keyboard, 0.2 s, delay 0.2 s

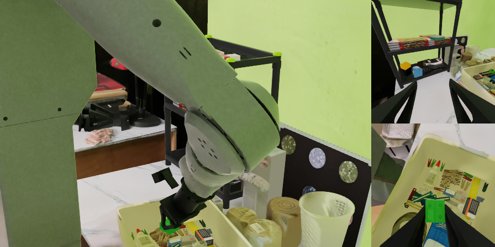R -39 627 1027, -40 82 41, 70 -1 71, 33. L -238 482 1406, 99 10 9, 9 0 -100, 58. Camera 743, 0 34 94, 100 0 0

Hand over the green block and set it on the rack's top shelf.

R> a1 r40 w20 i1 e4 j5 x11 L> d14 r8 s16 i3 e3 l2 x1
